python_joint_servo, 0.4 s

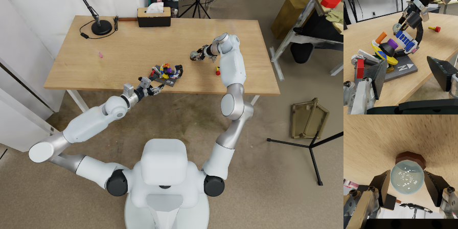R joints -111 -74 52 38 -75 20 63, 763 -174 27, 51 48 -71, -82 52 -24, 50. L joints 111 25 -111 -123 -126 28 -21, 499 36 97, 73 -64 -26, -66 -75 -1, 59. Camera -131 -18 877, 48 -1 -88, 0 -100 1
right.servo_j([-1.931, -1.287, 0.899, 0.667, -1.317, 0.341, 1.096])
right.gripper.move(0.050)
left.servo_j([1.942, 0.434, -1.943, -2.145, -2.203, 0.484, -0.361])
left.gripper.move(0.059)

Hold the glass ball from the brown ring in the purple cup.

right.servo_j([-1.922, -1.278, 0.916, 0.691, -1.323, 0.341, 1.074])
right.gripper.move(0.037)
left.gripper.move(0.060)
